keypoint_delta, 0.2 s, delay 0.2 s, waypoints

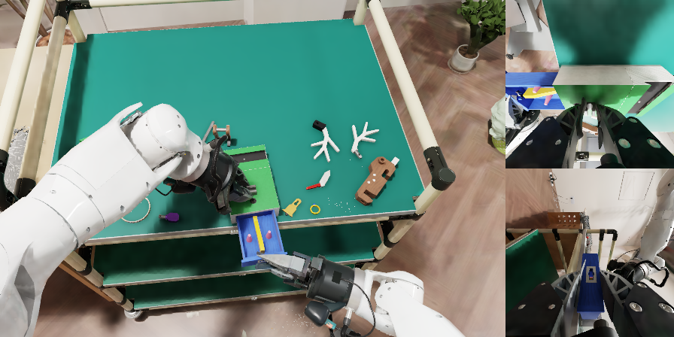R 21 725 231, -95 -1 32, 1 -100 -1, 28. L -3 689 363, 58 81 11, -18 0 98, 17. Camera 746, 1 86 51, 100 -1 0

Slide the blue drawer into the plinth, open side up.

R498499505501475501500531502 L501500499502501484496501517
